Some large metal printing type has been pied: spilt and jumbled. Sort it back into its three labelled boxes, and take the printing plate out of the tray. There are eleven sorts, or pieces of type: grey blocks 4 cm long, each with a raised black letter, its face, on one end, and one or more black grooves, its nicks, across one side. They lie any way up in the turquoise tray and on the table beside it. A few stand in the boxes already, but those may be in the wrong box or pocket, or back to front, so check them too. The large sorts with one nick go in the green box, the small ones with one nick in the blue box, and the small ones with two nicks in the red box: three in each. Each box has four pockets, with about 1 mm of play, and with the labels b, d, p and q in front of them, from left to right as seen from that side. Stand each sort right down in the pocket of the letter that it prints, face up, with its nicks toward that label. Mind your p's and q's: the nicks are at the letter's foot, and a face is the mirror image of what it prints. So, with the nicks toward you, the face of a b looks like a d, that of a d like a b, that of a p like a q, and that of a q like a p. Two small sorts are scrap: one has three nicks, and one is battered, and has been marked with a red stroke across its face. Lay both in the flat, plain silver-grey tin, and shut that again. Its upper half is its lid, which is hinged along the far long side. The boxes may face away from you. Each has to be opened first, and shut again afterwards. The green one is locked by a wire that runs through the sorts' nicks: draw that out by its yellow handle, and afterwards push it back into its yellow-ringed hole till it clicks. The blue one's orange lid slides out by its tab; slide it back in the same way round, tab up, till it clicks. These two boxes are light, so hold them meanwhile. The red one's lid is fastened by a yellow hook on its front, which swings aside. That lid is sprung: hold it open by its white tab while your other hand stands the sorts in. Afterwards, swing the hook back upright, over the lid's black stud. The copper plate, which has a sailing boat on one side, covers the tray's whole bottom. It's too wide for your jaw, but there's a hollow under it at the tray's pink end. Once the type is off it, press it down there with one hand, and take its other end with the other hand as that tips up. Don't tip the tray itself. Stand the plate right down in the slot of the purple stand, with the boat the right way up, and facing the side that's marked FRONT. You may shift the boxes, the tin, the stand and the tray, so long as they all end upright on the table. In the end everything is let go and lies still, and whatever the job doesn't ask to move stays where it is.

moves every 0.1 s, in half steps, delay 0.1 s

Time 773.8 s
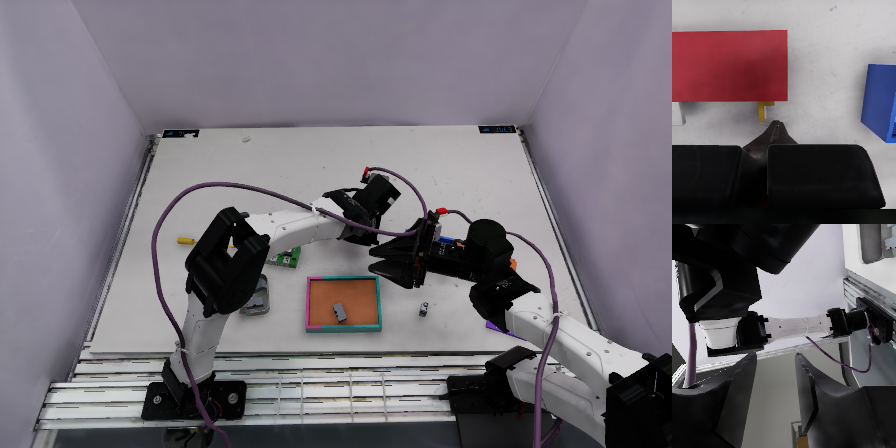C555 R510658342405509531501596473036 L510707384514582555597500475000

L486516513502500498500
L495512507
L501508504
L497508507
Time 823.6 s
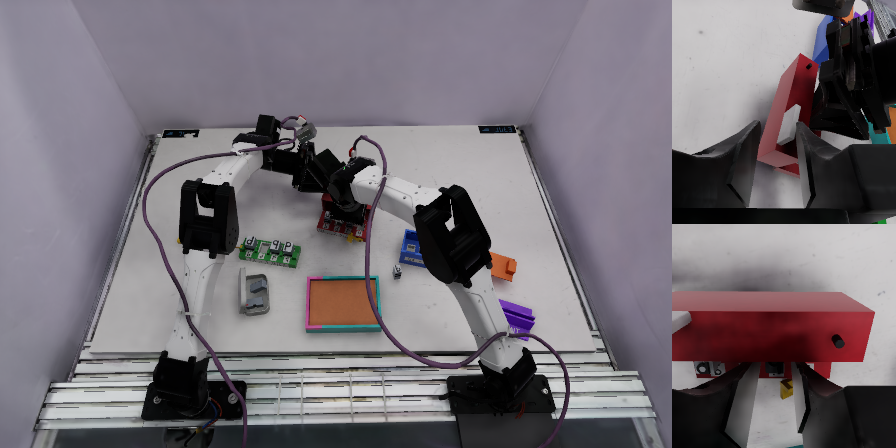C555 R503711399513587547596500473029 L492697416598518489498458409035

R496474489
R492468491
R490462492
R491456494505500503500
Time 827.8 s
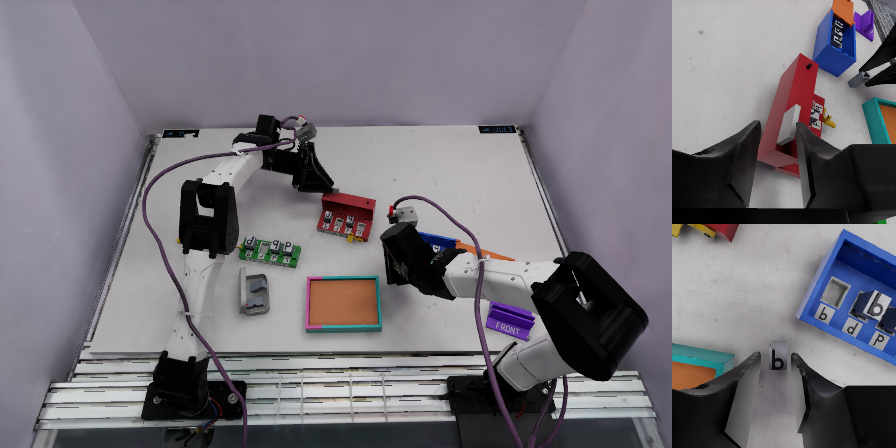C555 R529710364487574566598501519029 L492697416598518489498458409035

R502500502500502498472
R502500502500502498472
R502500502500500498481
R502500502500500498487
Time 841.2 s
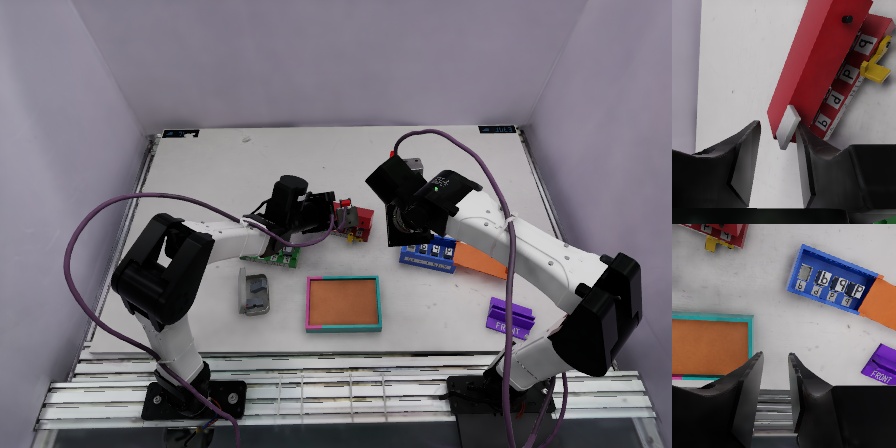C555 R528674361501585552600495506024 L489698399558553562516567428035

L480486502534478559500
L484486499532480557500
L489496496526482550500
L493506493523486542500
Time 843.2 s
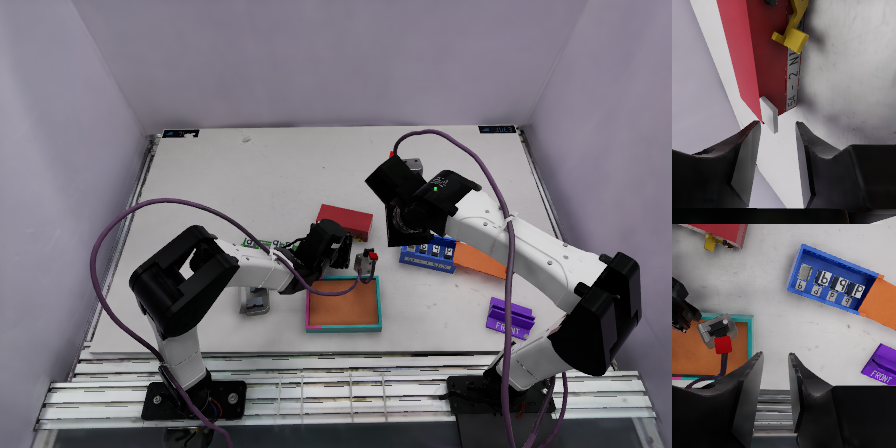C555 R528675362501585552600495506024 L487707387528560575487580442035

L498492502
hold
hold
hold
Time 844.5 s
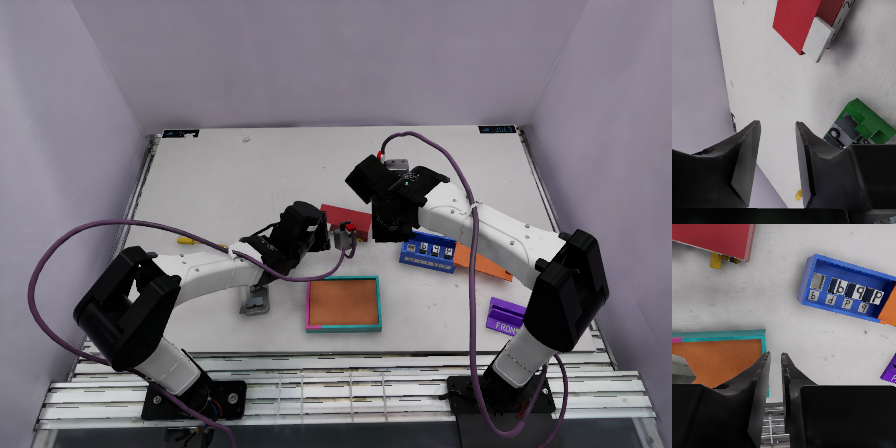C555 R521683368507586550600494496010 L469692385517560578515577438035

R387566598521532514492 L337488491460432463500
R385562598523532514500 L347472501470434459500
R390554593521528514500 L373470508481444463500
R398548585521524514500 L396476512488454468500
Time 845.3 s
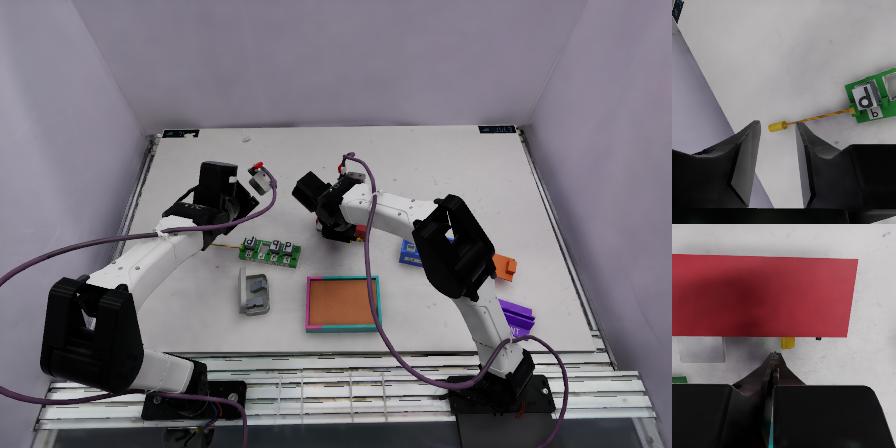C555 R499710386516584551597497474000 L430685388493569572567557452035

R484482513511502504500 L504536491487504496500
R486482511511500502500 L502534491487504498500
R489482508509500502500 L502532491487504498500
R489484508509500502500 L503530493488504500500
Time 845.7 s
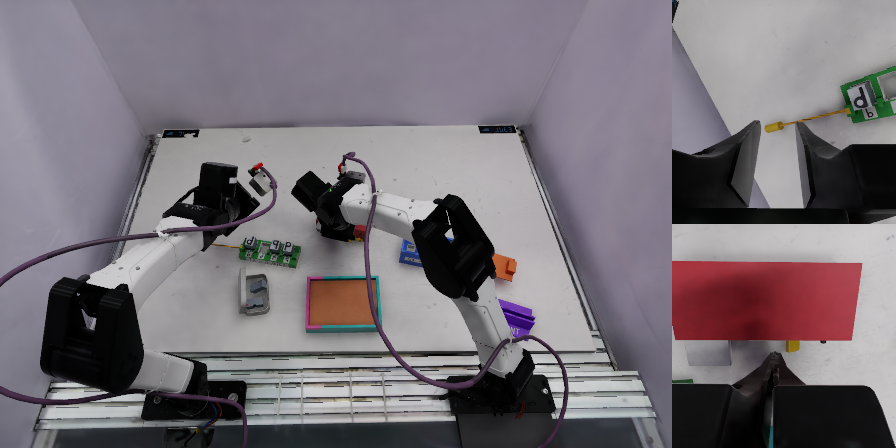C555 R498710387516584553596498474000 L431686388494569572567556451035

R489484506507500503500 L503528493490502500500
R491486506 L501524494490502500500
R495486505 L499516494492500502500
R495488505 L497506496
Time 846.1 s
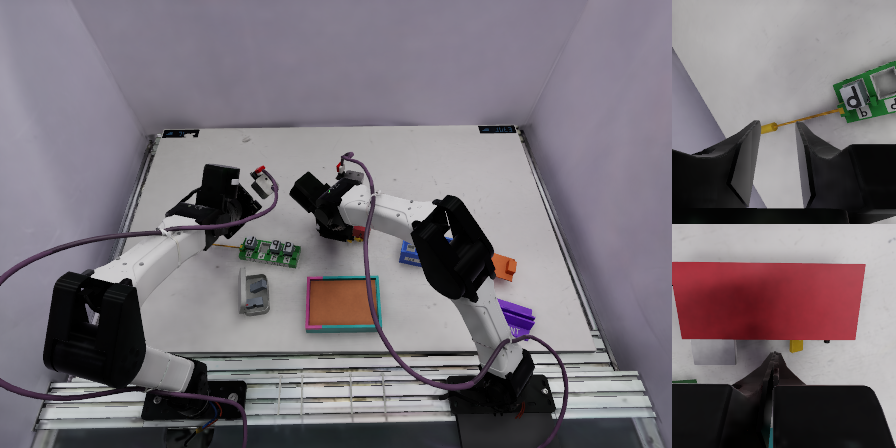C555 R497709387516583554596499474000 L431689387496572569567554448035

R495488505
R495488505 L498496502
R496490503 L498494502
R500494502 L499494504
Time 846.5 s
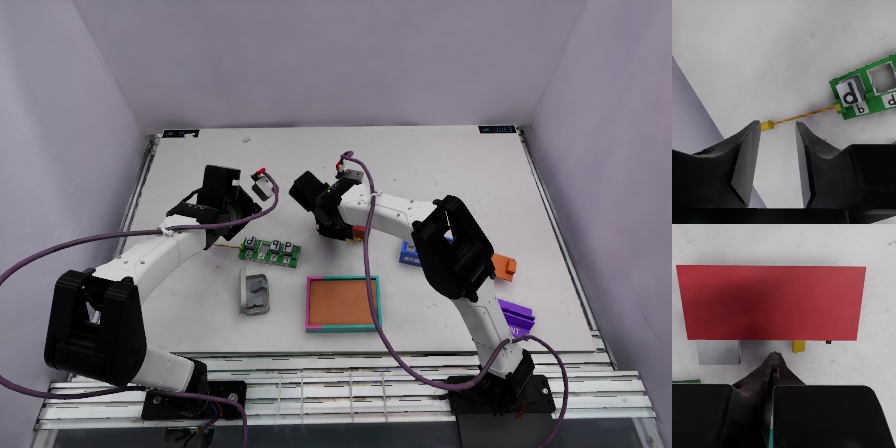C555 R497708388515582555596500474000 L431690386495574568567553447035

L499494504
L499494504
L499494504
L501494504
L501494504
L501494504
L501494504
L501494504
L501494504
L501496504
hold
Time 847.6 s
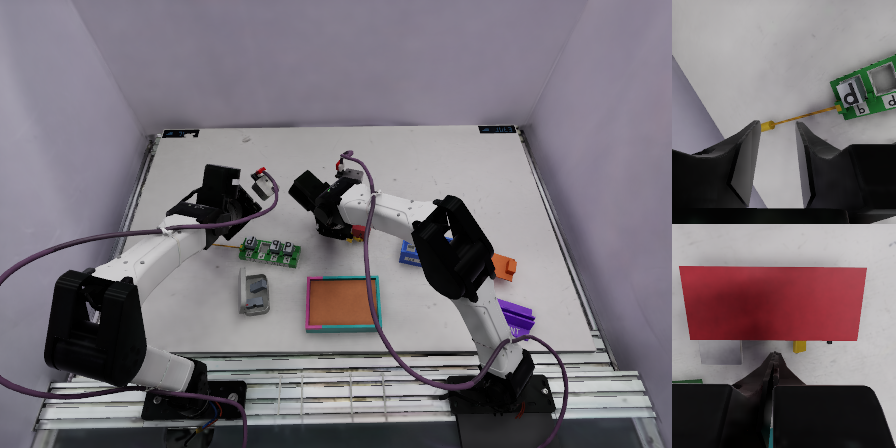C555 R497708388515582555596500474000 L431689387495573568567553447035

hold
hold
hold
hold
hold
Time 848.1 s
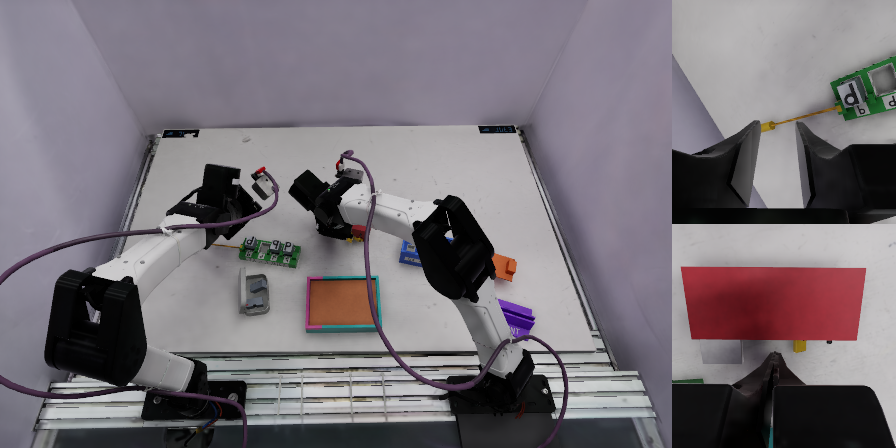C555 R497708388515582555596500474000 L431689387495573568567553447035

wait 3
R496514501500500500500
R493524505502500502500
R500540502
R512556498498502498500
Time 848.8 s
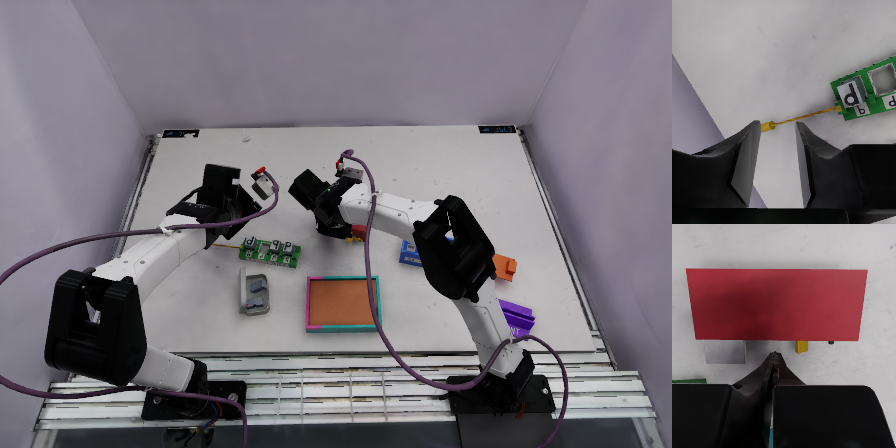C555 R496708389514581556596502474000 L431689387495573568567553447035

R523546493
R523520493
R520508496
R520502496
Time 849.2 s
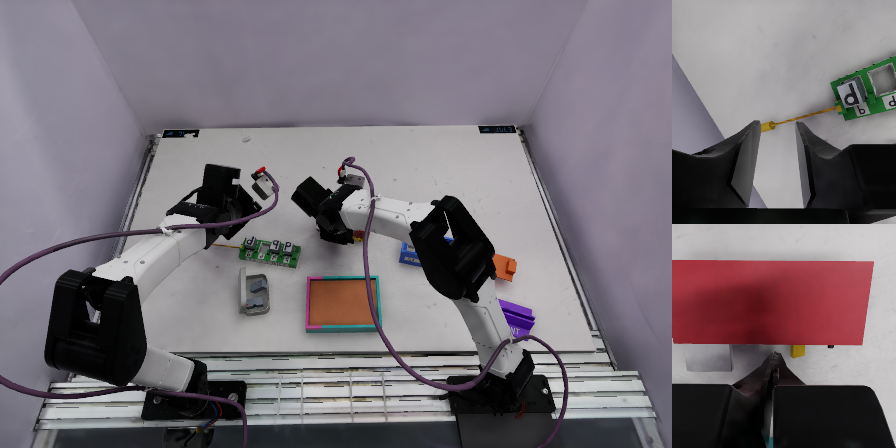C555 R498712387515582555596501474000 L431689387495573568567553447035

R520492498
R520490498
R524492495
R527496495
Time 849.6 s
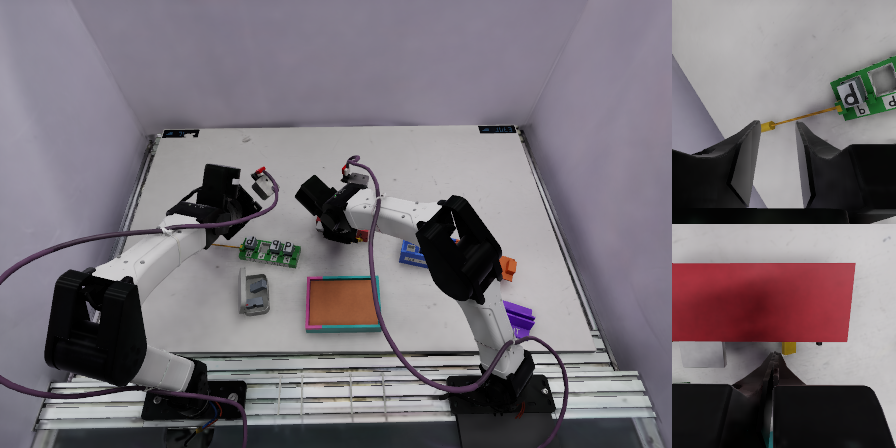C555 R500710387514582556596502473000 L431689387495573568567553447035

R529500492
R527504493
R523506493
R519508494
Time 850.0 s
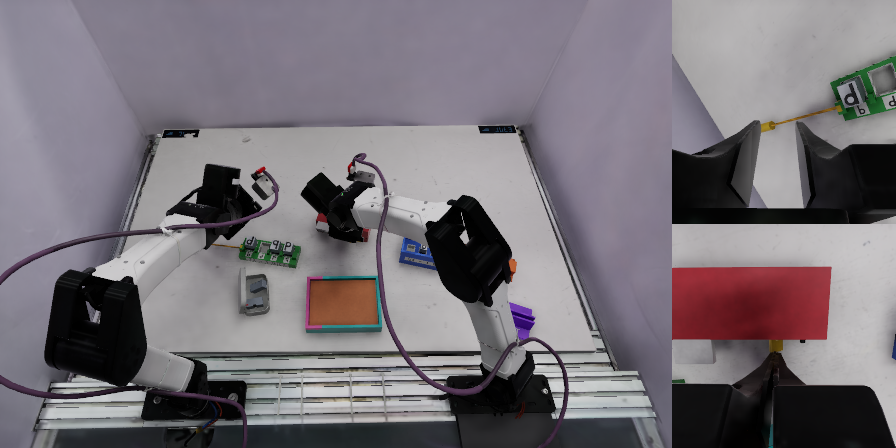C555 R503708387515581556596501472000 L431689387495573568567553447035

R517508495
R513510495
R510510498
R507512497
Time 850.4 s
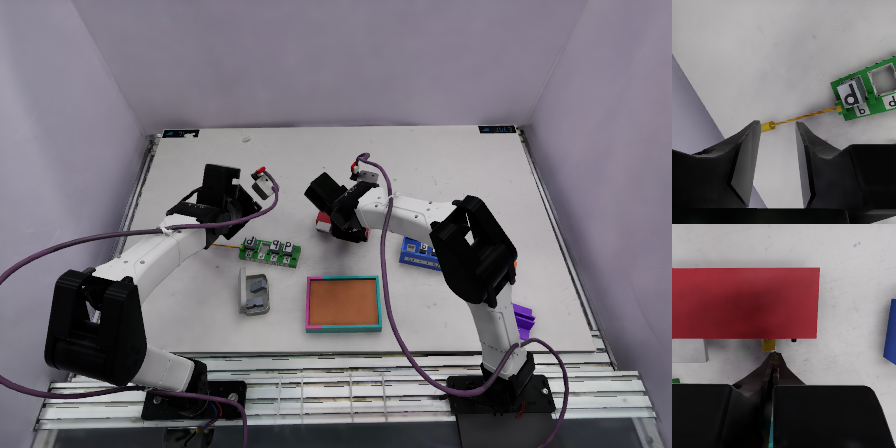C555 R504707386515581556596501472000 L431689387495573568567553448035

R506512497
R506512497
R506512497
R506512497
R506510497
R502506500
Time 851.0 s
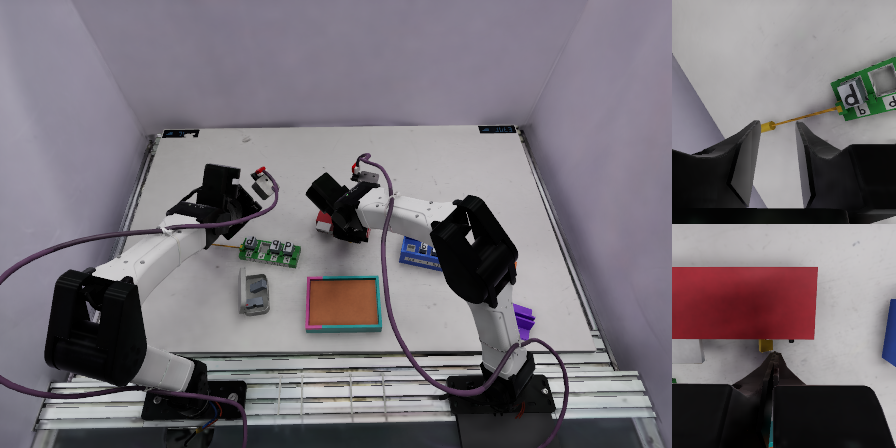C555 R505708386515582555596501473000 L431689387495573568567553448035

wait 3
R487504498500498498500
R477506496
R466504503
R460500514
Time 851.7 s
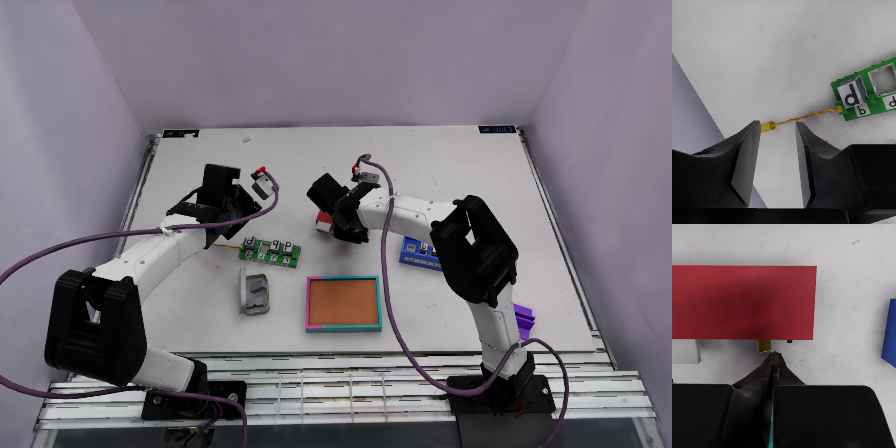C555 R505708386515582555596501473000 L431689387495573568567553448035

R452514515502500498500
R453532509499500496500
R468552494497500493500
R480560490495502493500
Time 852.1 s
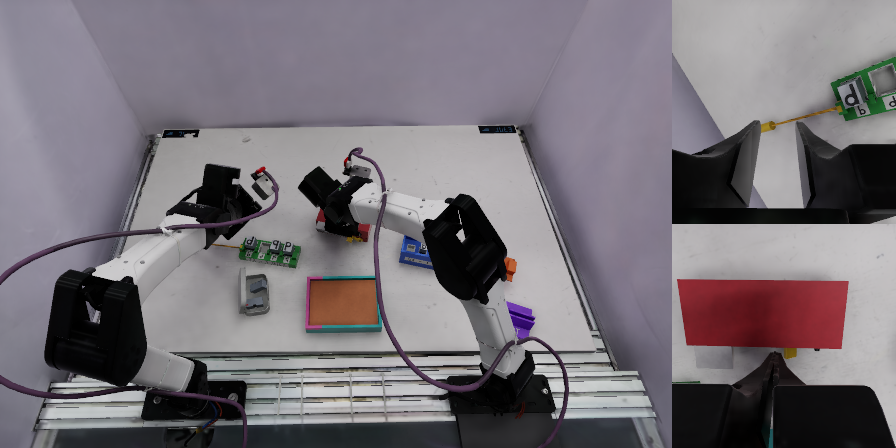C555 R499707390512581557597503474000 L431689387495573568567553448035

R490552490497502494500
R491542496
R491534496
R495534493
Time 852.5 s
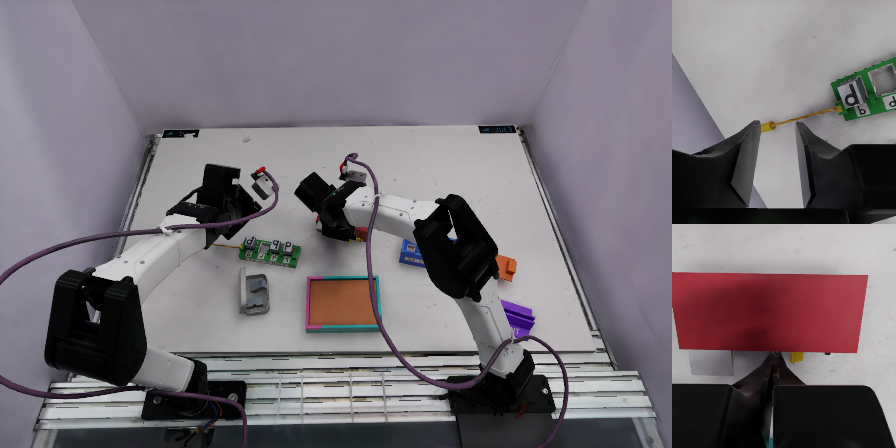C555 R498711389513582556597503474000 L431689387495573568567553448035

R496536491497502494500
R498536490497502493500
R500530490499502494500
R502524491
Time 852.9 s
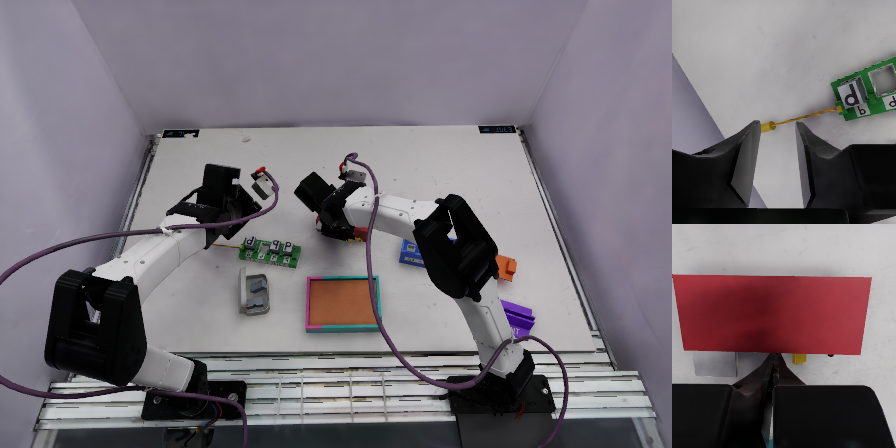C555 R498711390512582556597503474000 L431689387495573568567553448035

R508524490
R515524491499502494500
R518520490499502494500
R517506493
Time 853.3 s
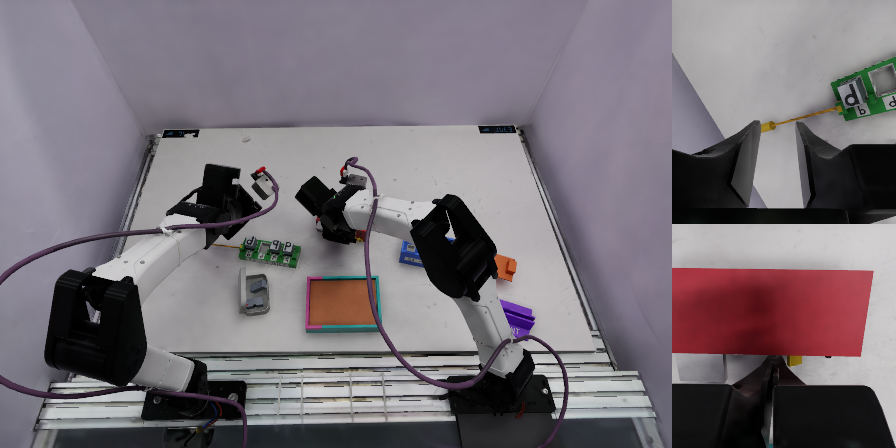C555 R499714388514582555597501474000 L431689387495573568567553448035

R514494497
R518488497
R519482494
R523476491
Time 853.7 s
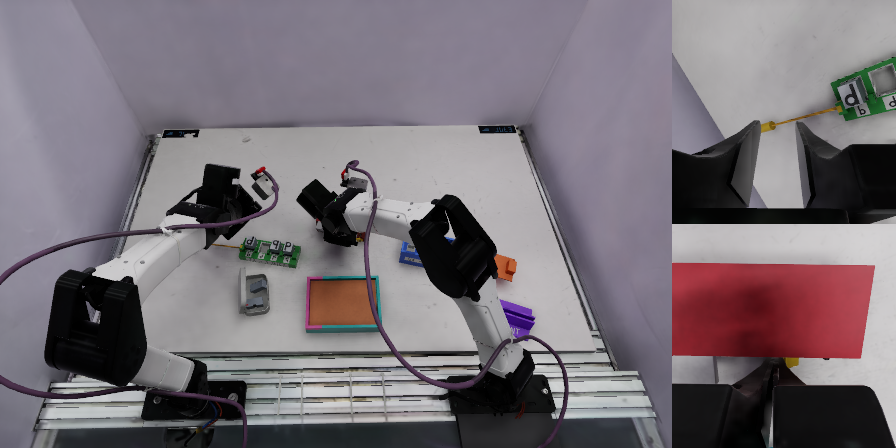C555 R499715388514582555597501474000 L431689387495573568567553448035

R524472489
R527472491
R531474490
R533476490
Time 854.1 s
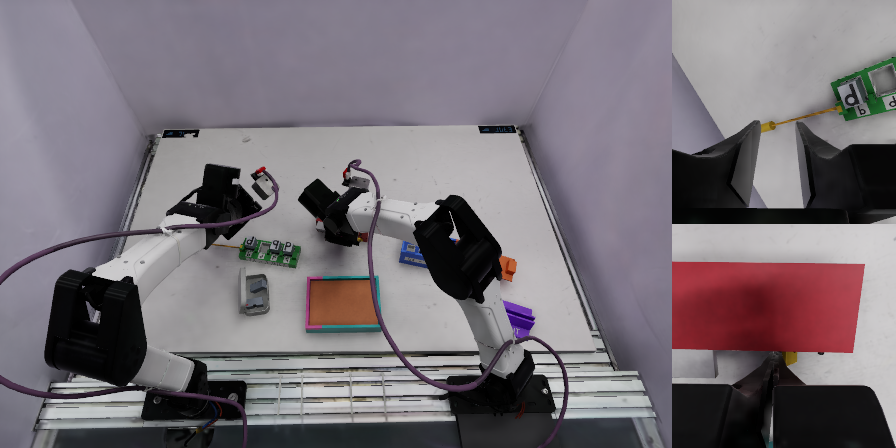C555 R500714387513582556597502474000 L431689387495573568567553448035

R535478491
R537480491499502494500
R535484493499502494500
R533486493497502494500
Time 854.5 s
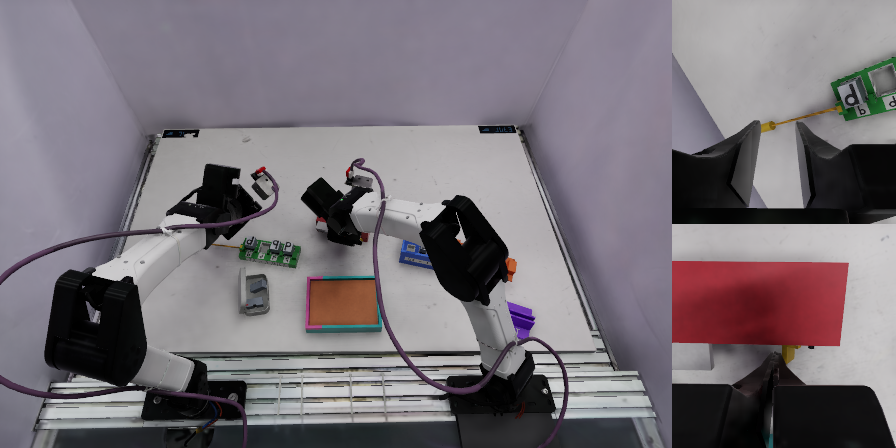C555 R502712387513582556597503474000 L431689387495573568567553448035

R528486497499502494500
R522486498
R520486496
R519486494
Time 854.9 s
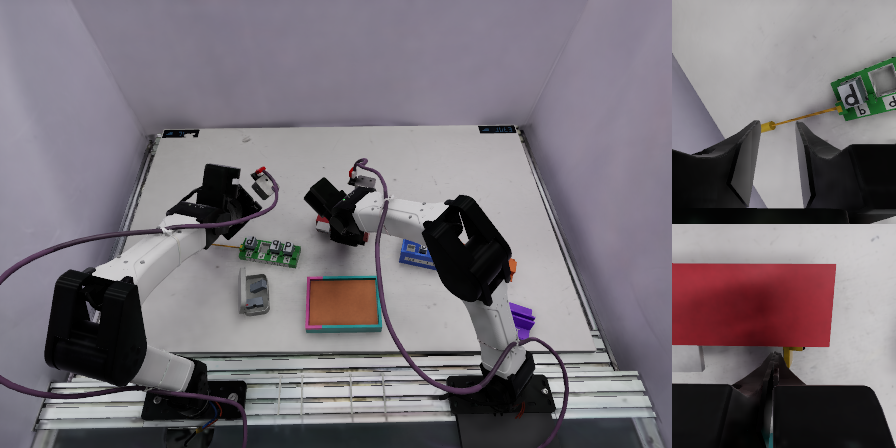C555 R503712386513582556596502473000 L431689387495573568567553448035

R520484496
R518486497
R512490500
R508496500
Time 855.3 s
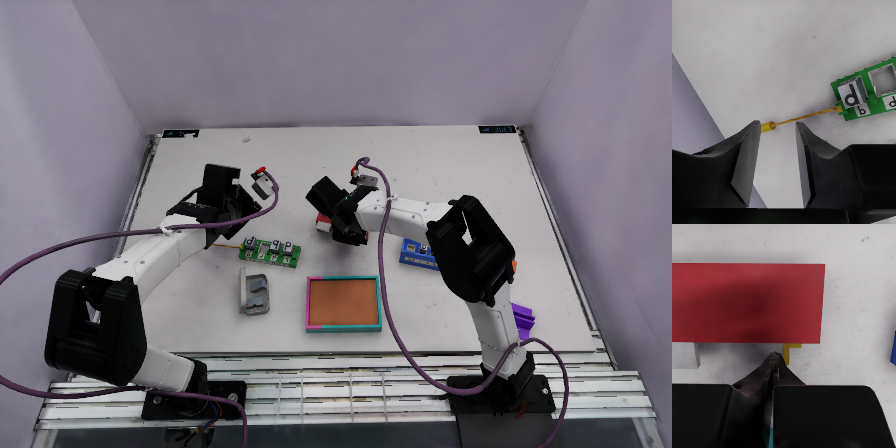C555 R505710386514582555596501473000 L431689387495573568567553448035

R504500499
R504502499
R504500499
R504500499
R504500501
R504500501
R504500499
hold
R504500499
R504500499
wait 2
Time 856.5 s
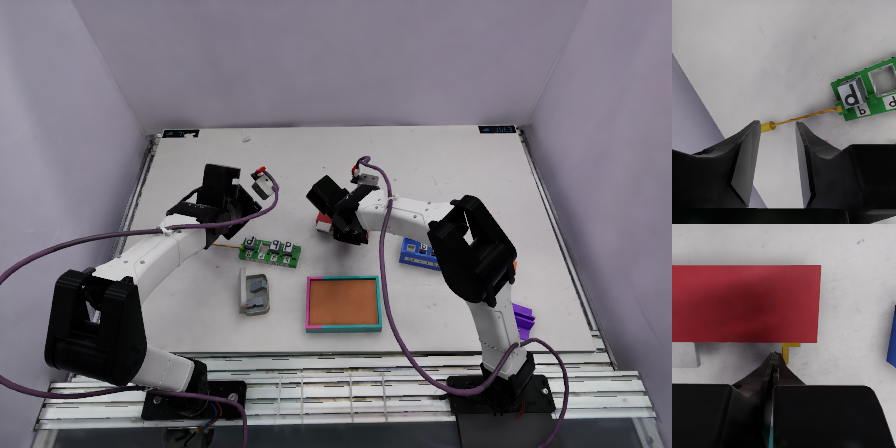C555 R505710386515582556596501473000 L431689387495573568567553448035

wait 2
R489496496498498498500 L502488487494506501500
R478492492 L504476477488512502500
R482476489495498497500 L509488443469530506489
R486462491 L516502413454546507489
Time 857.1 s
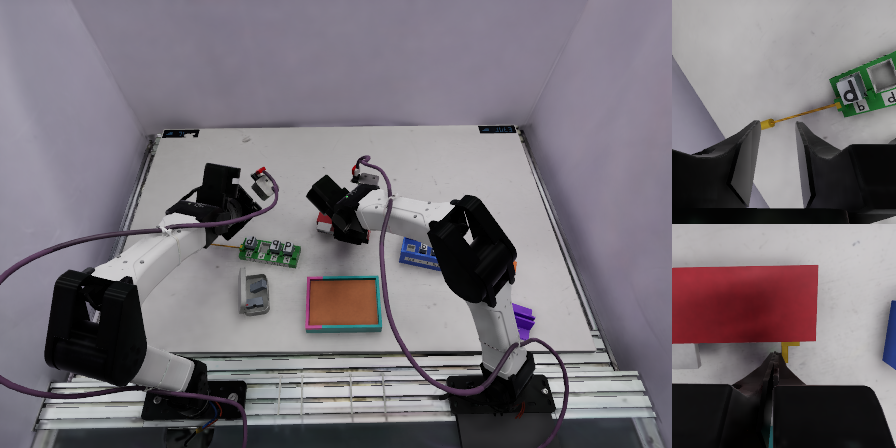C555 R506709386516582555596499473000 L431689386495575566566552446033

R496440499 L522518371438566504477
R502420508499502504500 L526528342427578500484
R492414512502500510500 L528530329423582493480
R480414512507498515500 L529530325424582486491
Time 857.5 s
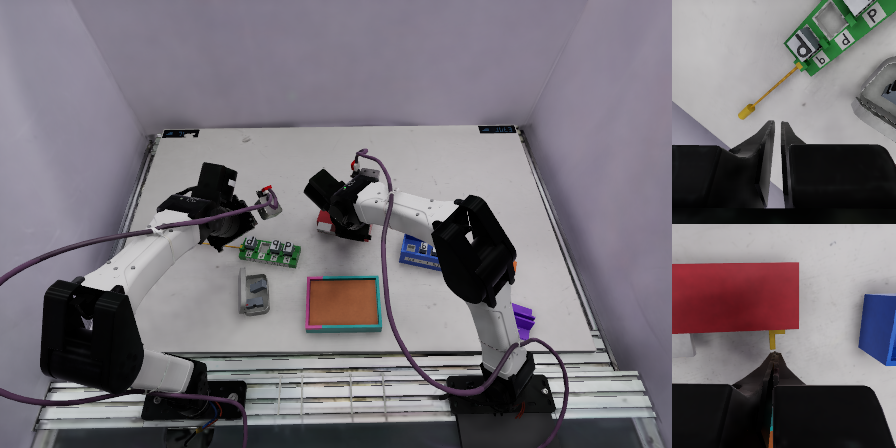C555 R508703384521582553596493473000 L433692372506589544548536420006

R480438510505498515500 L526532350435568482500
R477464509503498514500 L522528375447556480500
R475480509503498514500 L517528409464538481500
R474486511503498514500 L514532426473526485500
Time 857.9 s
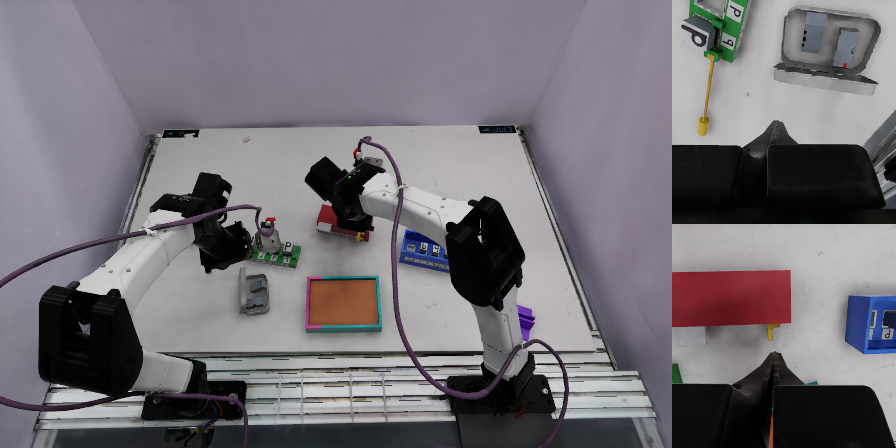C555 R509695384521582554596494473000 L435696356519597516524511404000

R470486514503498516500 L511528441480518490500
R470486514503498516500 L511518453484512491500
R472486514503498516500 L511508463486510492500
R474488511503498514500 L512506465488508492500
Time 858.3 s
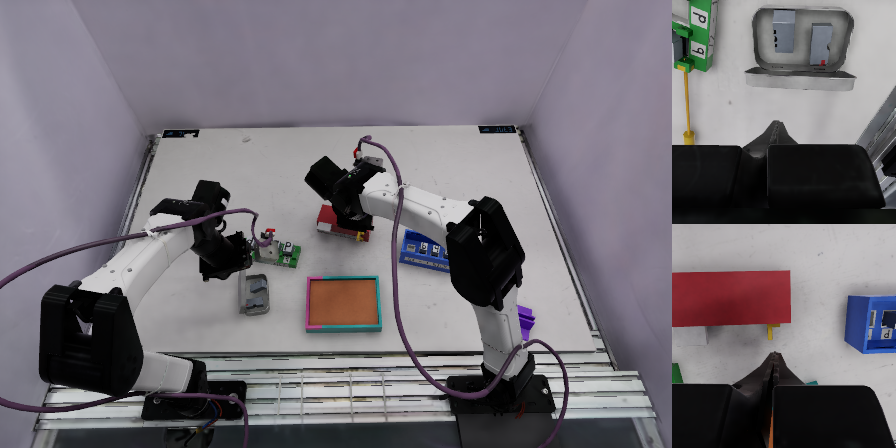C555 R508695385520581554596494473000 L435699352522597509518505402000

R479494506502498512500 L509506464488506492500
R484498503502498508500 L510506466488506492500
R490500500 L508506468489506494500
R496500499 L506502476493504495500
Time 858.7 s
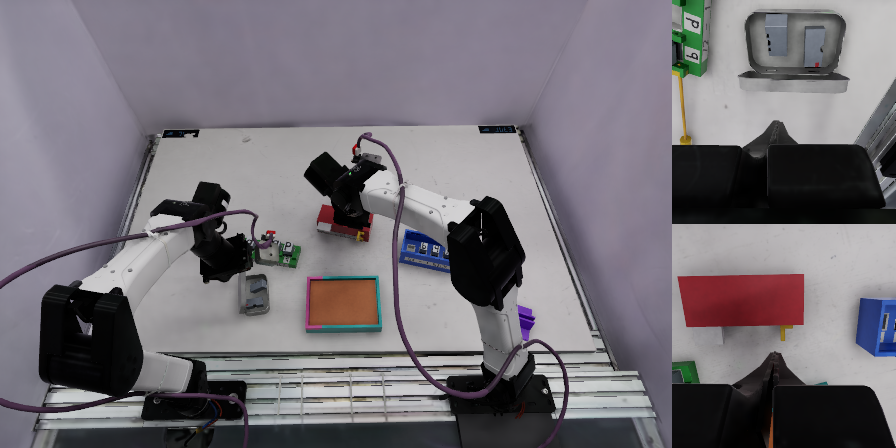C555 R506694386516582555596500473000 L436699351524597507517503401000

L503498485
L501498494
R504500497
R504500497
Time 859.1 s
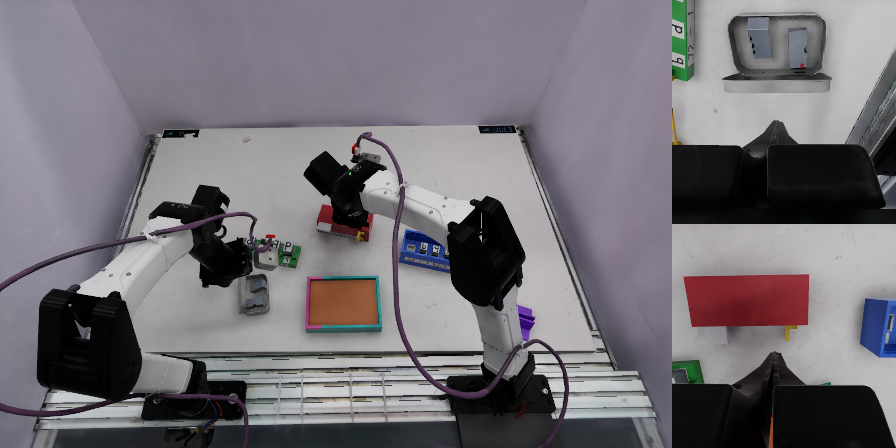C555 R505693386515582556596501474000 L437699348526597504515500401000

R504502497
R504502497
R504504497
R504504497
R504504497
R504504497
R504504497
R504504497
R504504497
R504504497
R504504499
hold
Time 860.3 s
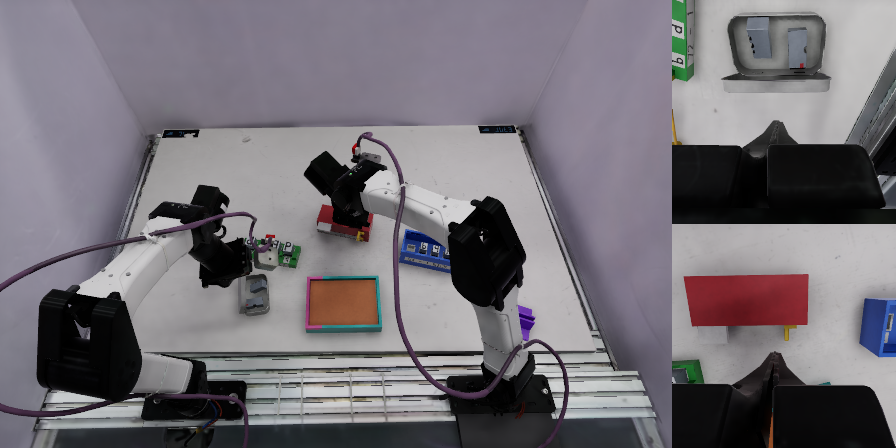C555 R505693386515582556596501474000 L437699348526596504515500401000

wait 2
L499518504498498500500
L499532506500496500500
L514534508
L530528508502498500500
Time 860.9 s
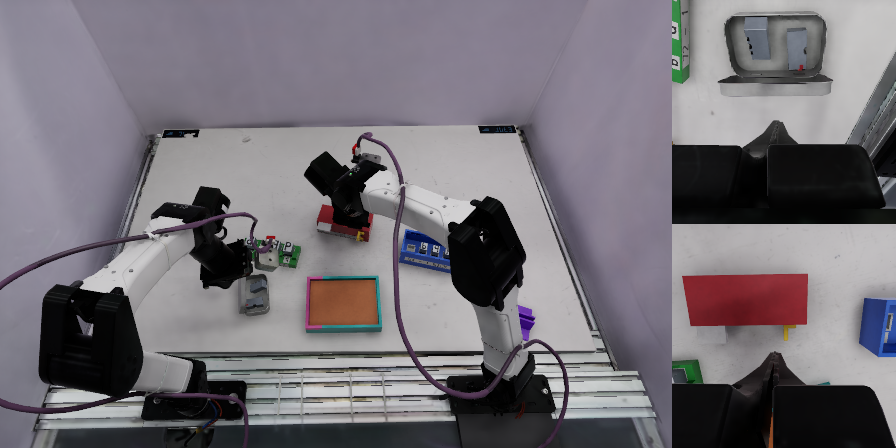C555 R505693386515582556596501474000 L436702347526597502516498401000

L542512516506498499500
L549508519506498499500
L547510519506496501500
L547512519506494501500
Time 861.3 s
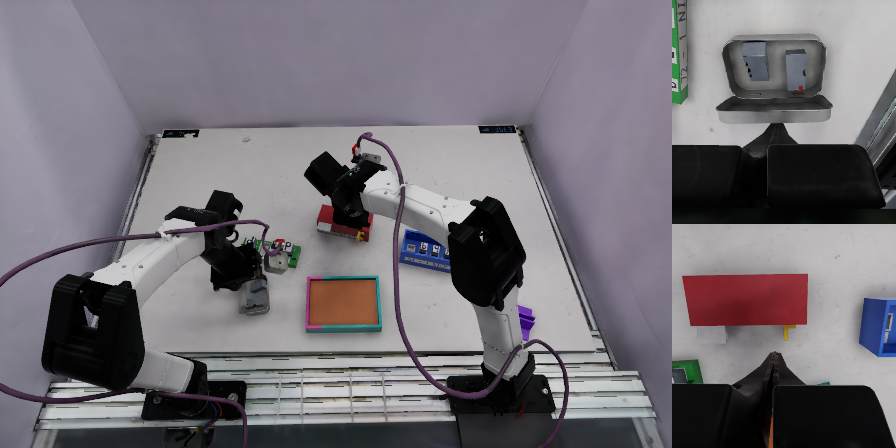C555 R505693386515582556596501474000 L441705348526597502515498401000

L546518517506496501500
L542524514504496499500
L529520511504496499500
L524522510504496499500
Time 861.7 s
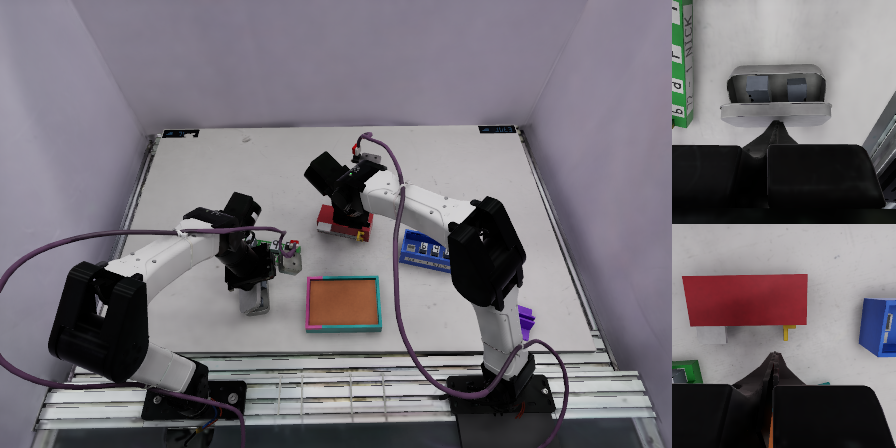C555 R505693386515582556596501474000 L447708349526597503514499401000

L523518512506496499500
L523516514506498499500
L518518511
L514518508
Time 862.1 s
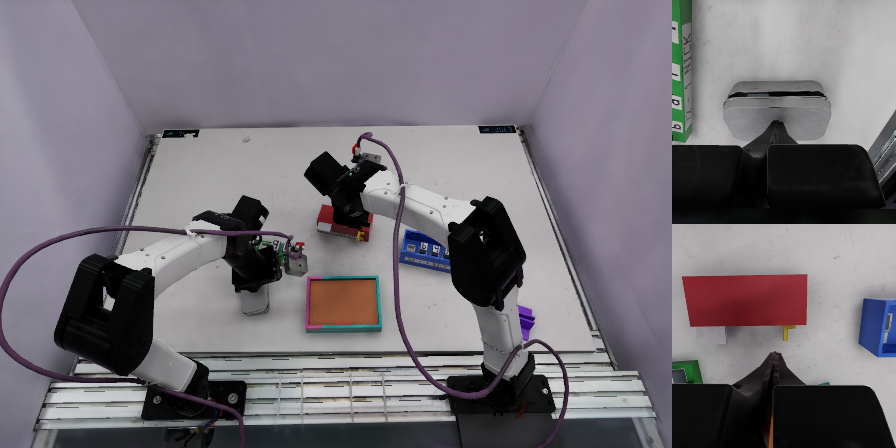C555 R505693386515582556596501473000 L450710350526597503515499401000

L513520506
L513520504
L511526502502500500500
L510530500
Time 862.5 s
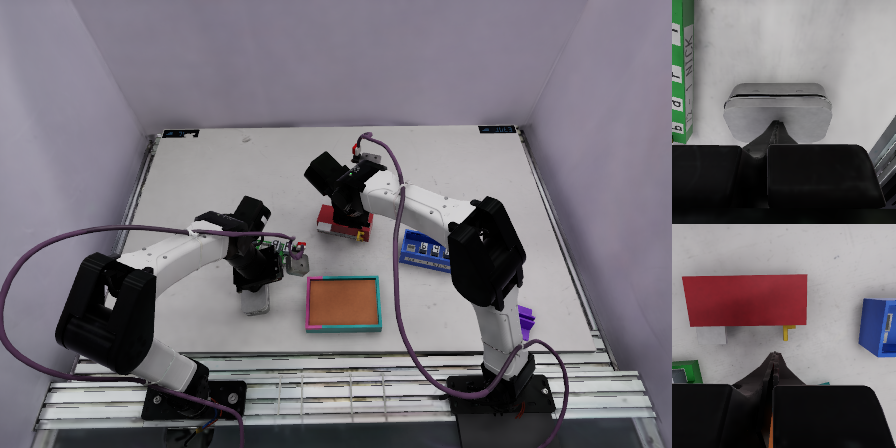C555 R505693386515582556596500473000 L450711350525597504516500401000

L510530500
L510530500
L510530500
L510530500
L510530500
L510530500
L510530500
L510530500
L508518500
L506504499
L502496498498500500500
L499488494
L497480493496498501500
L497472493496494501500
L499460494494478501514
L505448505496460499508
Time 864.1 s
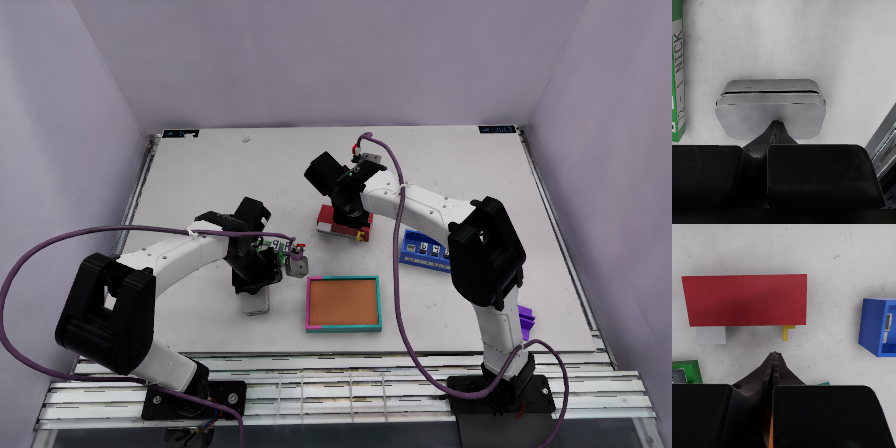C555 R505693386515582556596500473000 L449710348524597501517497401000

L504454509488422500533
L498464511480392502524
L493474507472364503540
L491480508468350504534
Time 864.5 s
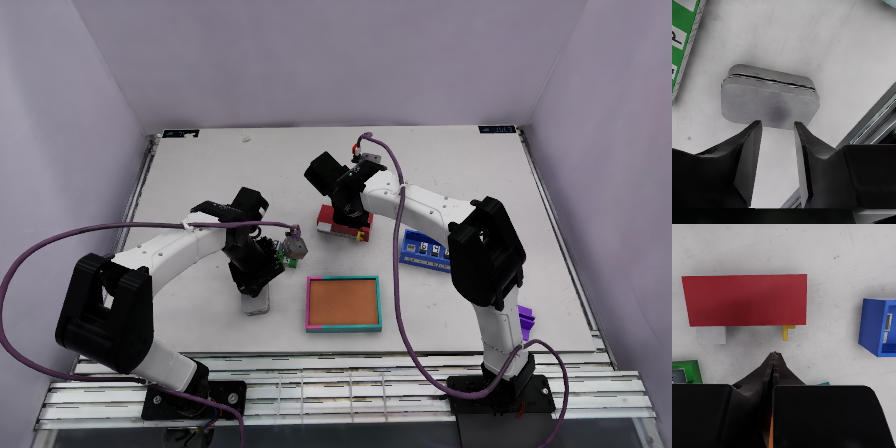C555 R505693386515582556596500473000 L449706349523597502547491412036

L494482509468346504540
L494480513473344505524
L496484519478360504511
L494486524482374503500
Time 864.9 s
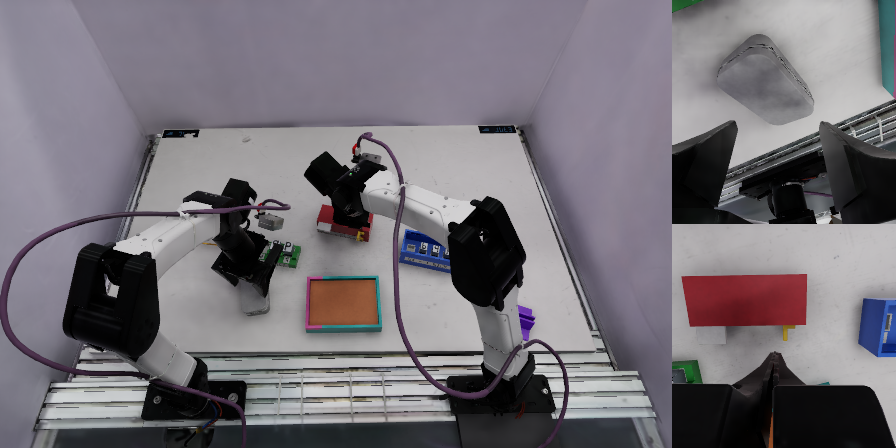C555 R505693386515582556596500473000 L447705350520598501592482466079

L497500517488408502500
L498510513491436504500
L502510510496464503500
L501508506498480502500
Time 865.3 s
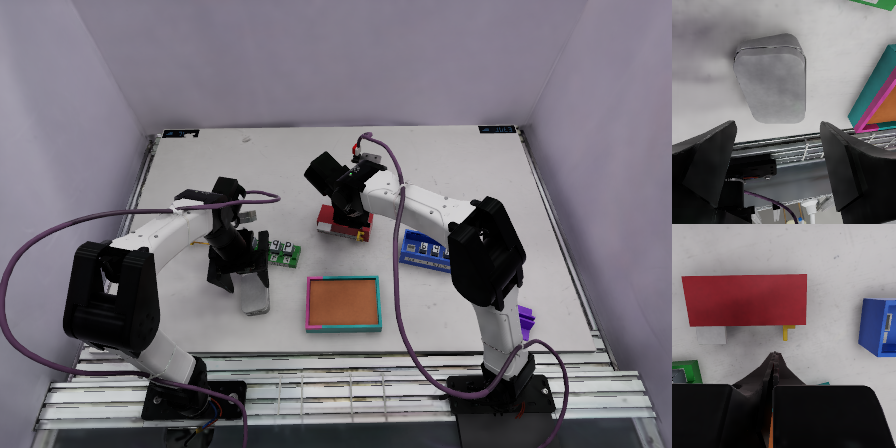C555 R505693386515582556596500473000 L446705350518598501598482509079

L499506506500488502500
L497502507503492504500
L497502507503494504500
L497502505
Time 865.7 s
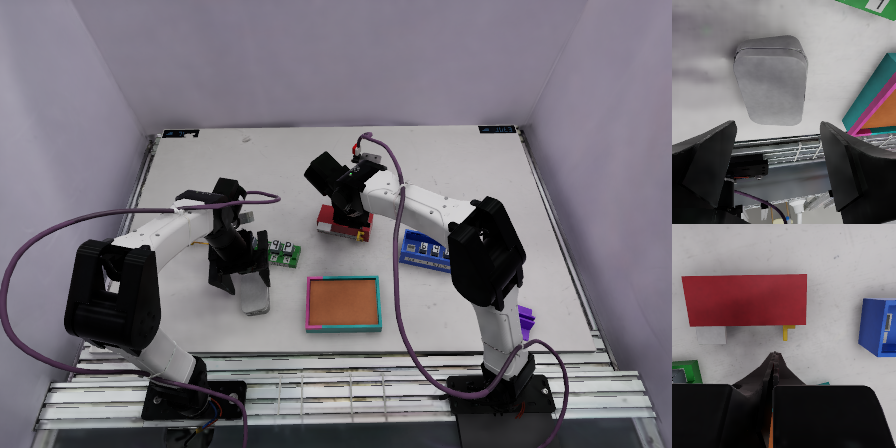C555 R505693386515582556596500473000 L446706350517598501597483514079

L497502505
hold
hold
hold
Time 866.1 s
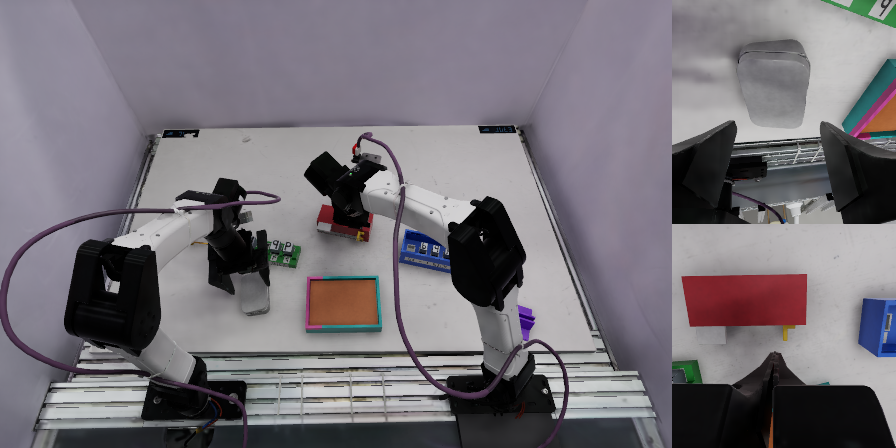C555 R505693386515582556596500473000 L446706351516599502597484516079

hold
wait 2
L503508506503502493500
L502516510508504486500
L500522510507502484500
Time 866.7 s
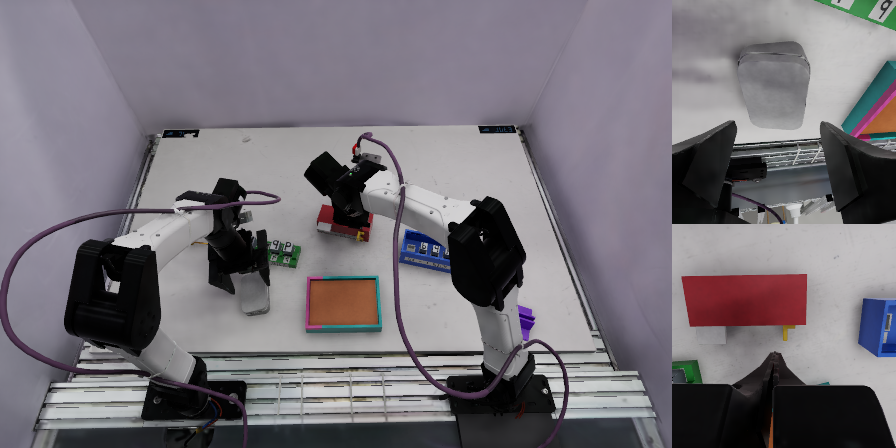C555 R505693386515582556596500473000 L446707351516599502597483517079

L502522508505502485500
L506516509506504487500
L507514507504506489500
L509514502502506491500
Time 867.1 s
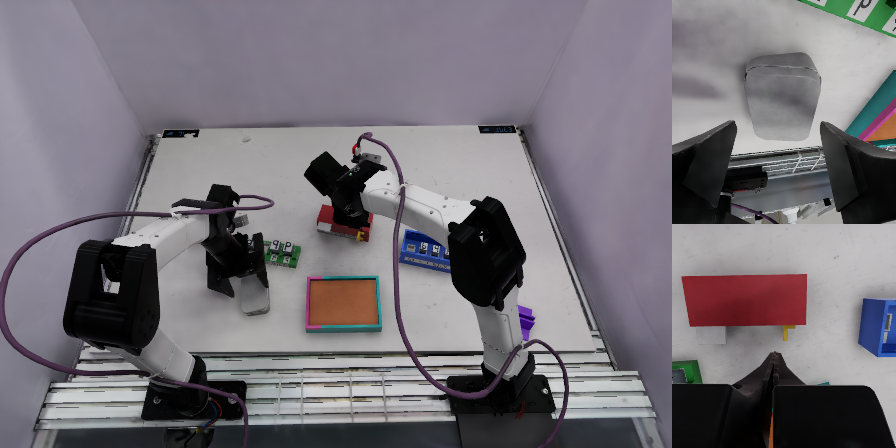C555 R505693386515582556596500473000 L445710351520598504596480518079

L510516500499506494500
L512518498499508494500
L512514498497508494500
L510508498499506494500
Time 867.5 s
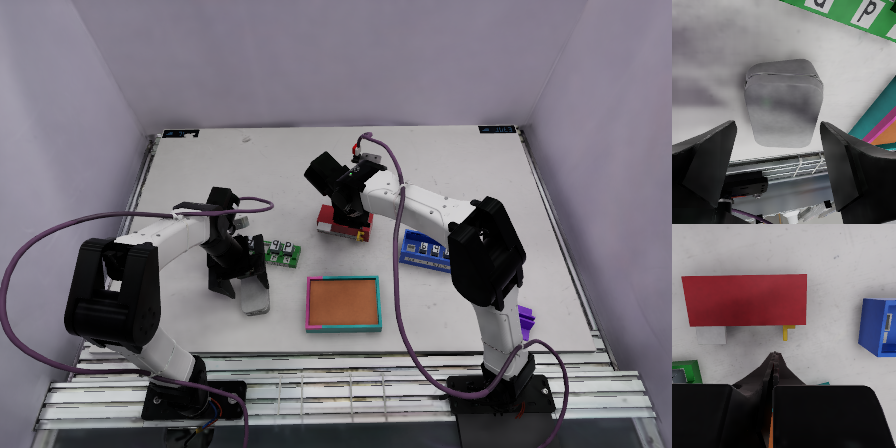C555 R505693386515582556596500473000 L445712351520598504596479518079

L510502500499506494500
L510500500501506494500
L510500498499506494500
L510500498499506494500
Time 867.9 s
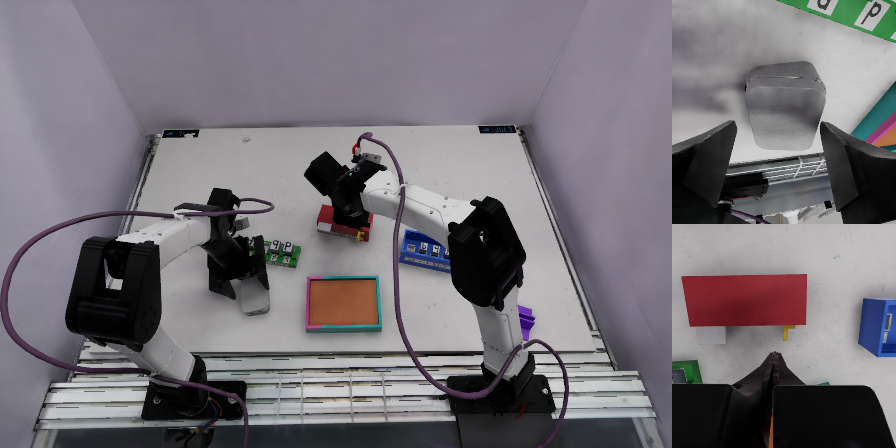C555 R505693386515582556596500473000 L445713351521598504596479518079

L508500498499506494477
L506500499499504496477
L504500499500502498483
L502500502500502500494
